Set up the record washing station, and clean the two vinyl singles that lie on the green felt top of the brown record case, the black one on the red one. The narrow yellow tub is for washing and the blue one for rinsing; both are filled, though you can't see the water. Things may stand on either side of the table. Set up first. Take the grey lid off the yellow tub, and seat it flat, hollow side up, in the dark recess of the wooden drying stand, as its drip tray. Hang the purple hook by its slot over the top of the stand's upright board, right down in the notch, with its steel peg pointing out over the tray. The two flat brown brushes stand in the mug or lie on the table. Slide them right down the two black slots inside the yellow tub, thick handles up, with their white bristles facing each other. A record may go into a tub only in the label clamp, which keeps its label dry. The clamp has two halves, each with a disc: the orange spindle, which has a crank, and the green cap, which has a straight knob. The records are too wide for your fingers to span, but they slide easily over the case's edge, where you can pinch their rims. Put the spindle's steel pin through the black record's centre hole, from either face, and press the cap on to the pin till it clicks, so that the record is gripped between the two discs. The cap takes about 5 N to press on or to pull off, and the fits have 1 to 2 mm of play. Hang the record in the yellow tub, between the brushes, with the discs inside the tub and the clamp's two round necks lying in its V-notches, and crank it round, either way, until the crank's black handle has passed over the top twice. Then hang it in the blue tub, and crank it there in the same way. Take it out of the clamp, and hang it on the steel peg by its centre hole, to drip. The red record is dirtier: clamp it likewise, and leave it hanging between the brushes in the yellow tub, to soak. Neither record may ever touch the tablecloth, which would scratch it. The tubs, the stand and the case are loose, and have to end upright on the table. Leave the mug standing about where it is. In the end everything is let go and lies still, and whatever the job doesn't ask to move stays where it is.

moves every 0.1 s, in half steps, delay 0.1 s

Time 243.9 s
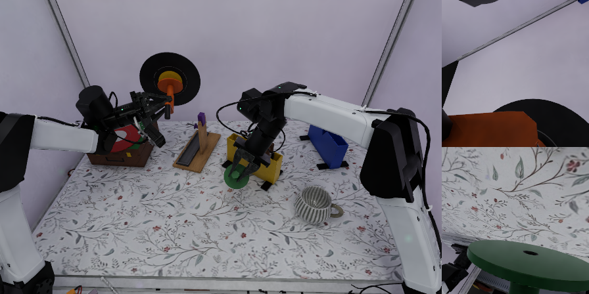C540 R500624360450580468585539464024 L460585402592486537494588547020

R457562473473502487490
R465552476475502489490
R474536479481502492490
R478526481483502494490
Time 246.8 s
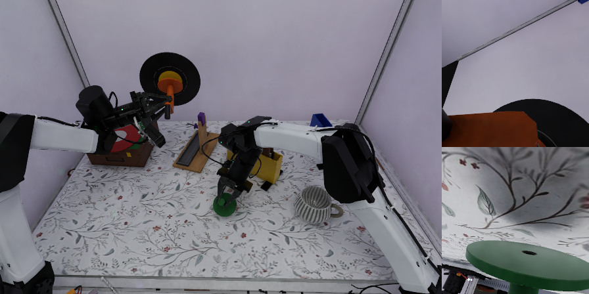C540 R492646357455578456587526457023 L460585402592486537494588547020

R498498504
R498498504
R500498504
R498498504
hold
R498504504
R500510502
R500516502
R502520500
R502522500500500498481
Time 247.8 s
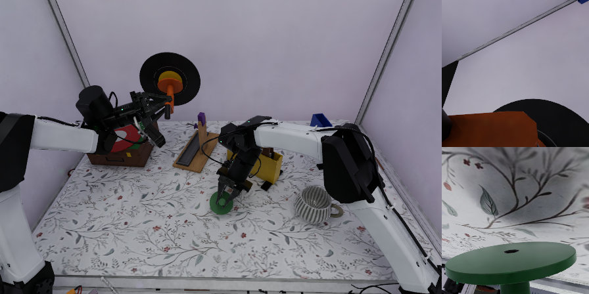C540 R492646357455578456587526458020 L460585402592486537494588547020

R504520498500500498481
R504518496498500498504
R504516496
R504512496
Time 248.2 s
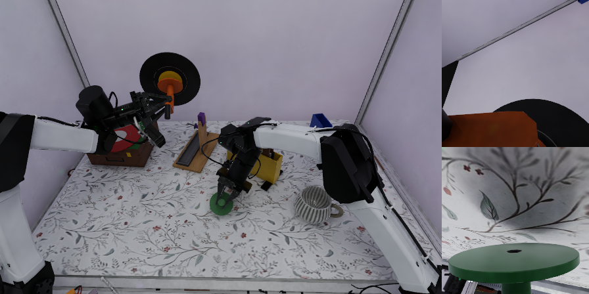C540 R491647358455578457587527458021 L460585402592486537494588547020

R504512496
R504512496
R506510497
R506510497
